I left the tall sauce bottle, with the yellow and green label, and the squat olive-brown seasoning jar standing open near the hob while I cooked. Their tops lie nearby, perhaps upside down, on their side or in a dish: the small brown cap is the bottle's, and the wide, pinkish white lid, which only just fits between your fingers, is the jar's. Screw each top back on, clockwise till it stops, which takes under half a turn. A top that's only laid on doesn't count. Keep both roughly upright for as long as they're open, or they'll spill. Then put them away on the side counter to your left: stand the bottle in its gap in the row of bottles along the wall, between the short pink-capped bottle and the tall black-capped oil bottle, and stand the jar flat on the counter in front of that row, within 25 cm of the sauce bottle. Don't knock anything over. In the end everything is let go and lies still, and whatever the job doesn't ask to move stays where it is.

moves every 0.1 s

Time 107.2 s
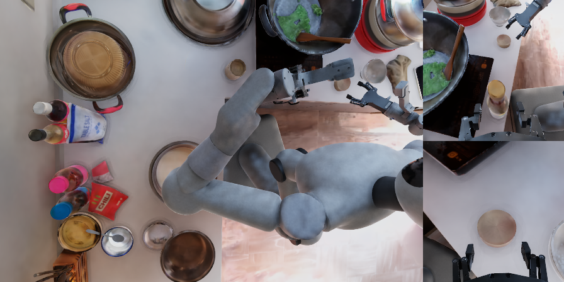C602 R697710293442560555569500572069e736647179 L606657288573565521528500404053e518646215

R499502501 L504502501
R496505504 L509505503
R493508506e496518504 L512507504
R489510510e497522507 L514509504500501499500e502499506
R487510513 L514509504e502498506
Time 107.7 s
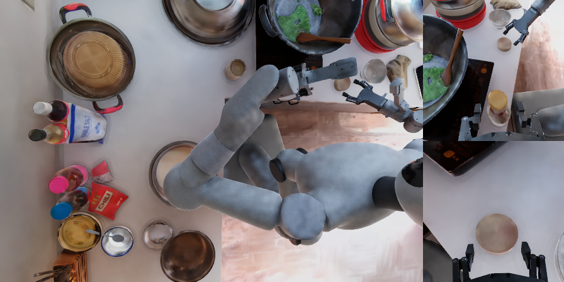C602 R694713296443560555569500572069e736652181 L612660290574564521527500404053e519647218

R485511514 L512508503
R484511514 L512507502
R488508510 L509506501
R492505507 L506504500
R496503503 L503502500
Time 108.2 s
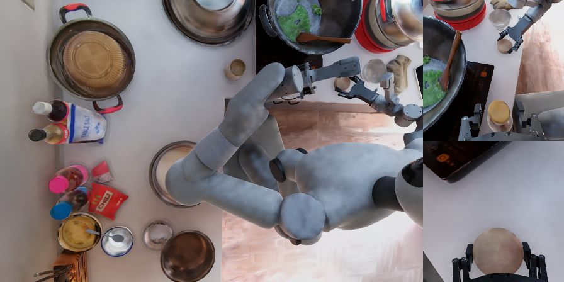C602 R688717301442560555569500572069e737658187 L616662291574564521527500404053e520648221

R499502501
R500501500500499500460 L500501500500500500460
R500501500500499500460 L500501500500500500460
R500501500500500500460 L500501500500500500460
R500501500500500500460 L500501500500500500470
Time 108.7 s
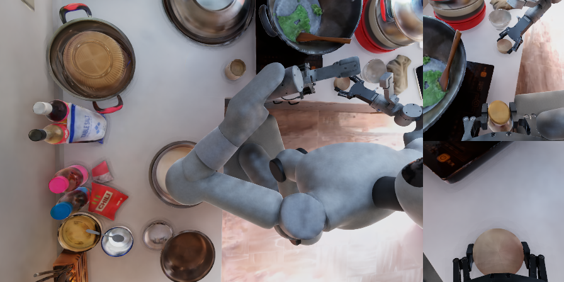C602 R688717301442560555569500573068e738658187 L616662291574564521527500404032e520649221

R500501500500500500460 L500501500500500500470
L500500500500500500470
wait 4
L500497500
L500493500
L494485499500498500490
L488479499500497500490
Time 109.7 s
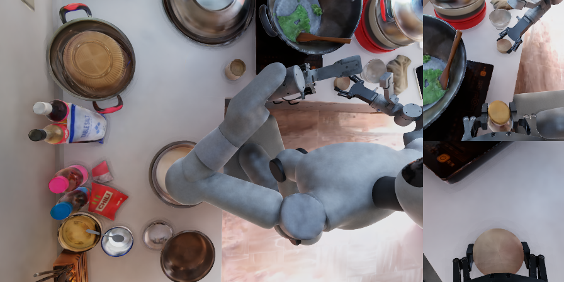C602 R688717302442560555569500573068e738658187 L614660291573564521529499404032e520647219

L470479499501493501490
L456482498500489501490e485481467
L442488498499486502490e484480454
L434492497500484503490
L432492496500483503490
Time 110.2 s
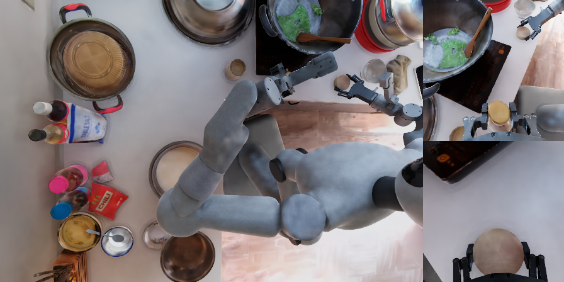C602 R688717302442560555569500573068e738658187 L588655290564568536550499413032e514639201

L433493495499483503490
L432493495499484502490
L431493496499484502490
L431493496499483503490
L432493495499483503490
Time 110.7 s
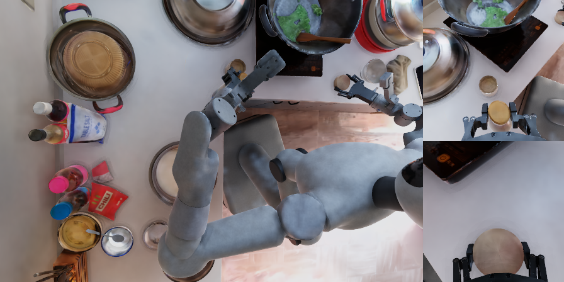C602 R688717302442560555569500573068e738658187 L553654287548572550573499431032e514631180

L434493489500482502490
L436493483502481501490
L440495475502481501490
L445497470502481501490
L446498465502481500490
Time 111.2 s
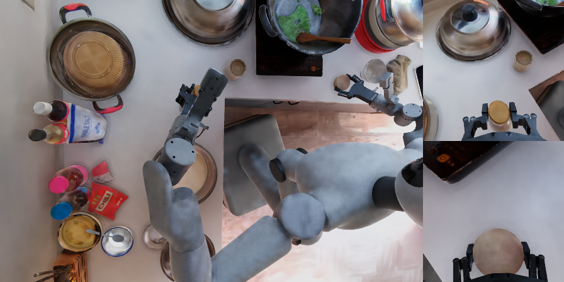C602 R688717302442560555569500573068e738658187 L522653276528572564591501459032e522621159

L444498462503480500490e533467457
L442497461503478500490e533471463
L441499459502478501490
L444497461503479500490
L444495461504479500490
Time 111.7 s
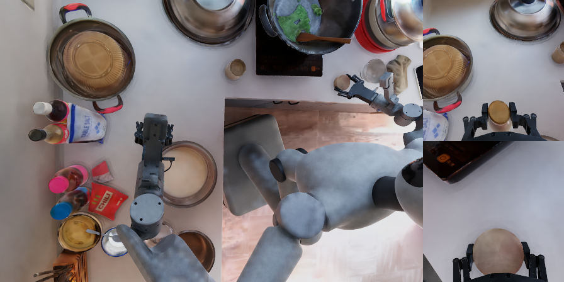C602 R688717302442560555569500573068e738658187 L493653256502569572600501496032e536612143

L443495461504479500490
L443495461504479500490e512508487
L444495462504479501490e508512490
L444494462504479501490
L449495465504481500490
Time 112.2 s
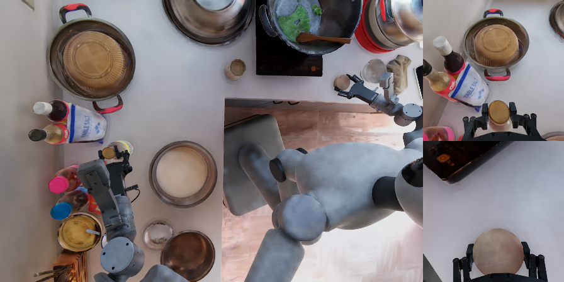C602 R688717302442560555569500573068e738658187 L464654236474566570594501533032e541614138

L454495468504483500490
L469495478503488500490
L480495486502493501490e498512499
L491495496502497501490e498511499
L496493501
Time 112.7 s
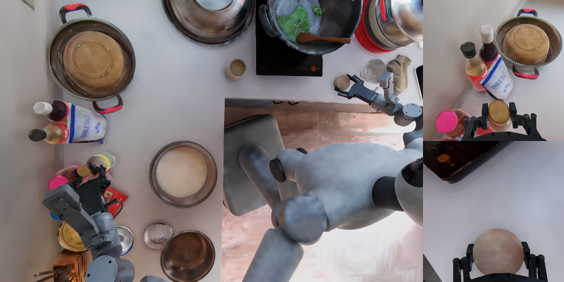C602 R688717302442560555569500573068e738658187 L452654227463565566588501548032e541617137

L500494503
L500495502
L500495502
L500495502
L499496501
L499497501
hold
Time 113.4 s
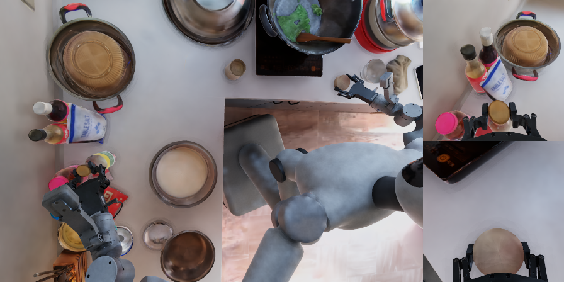C602 R688717302442560555569500573068e738658187 L452653227463564567588500548032e540617138

hold
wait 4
L497500501
L494501501
L485502502
L478503503
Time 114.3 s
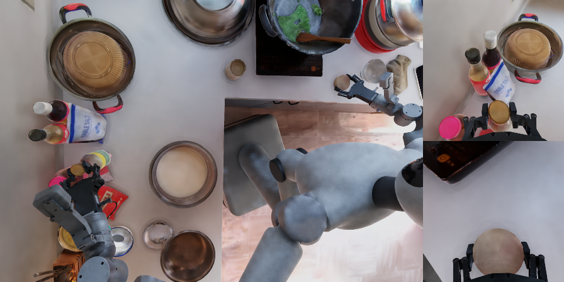C602 R688717302442560555569500573068e738658187 L449652228463564568588500548032e539617139

L473504505e480507517
L471505505e478508520
L470504506501500499490
L470504505
L473507504
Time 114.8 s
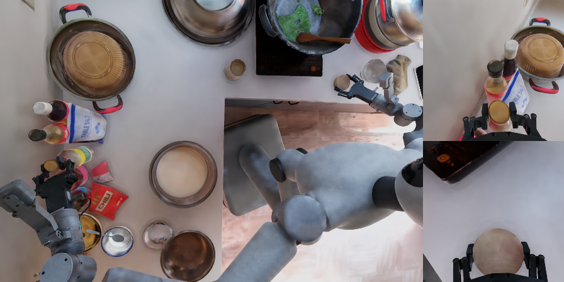C602 R688717302442560555569500573068e738658187 L433654231463563568588500547032e527621150

L476509503
L482513502
L487516501
L491517499
L494516499
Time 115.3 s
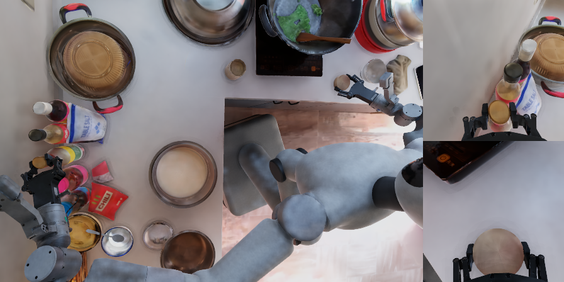C602 R688717302442560555569500573068e738658187 L425660232463563568588500547032e523623157

L496512499
L498509499
L499506499
L500505499
L500505499
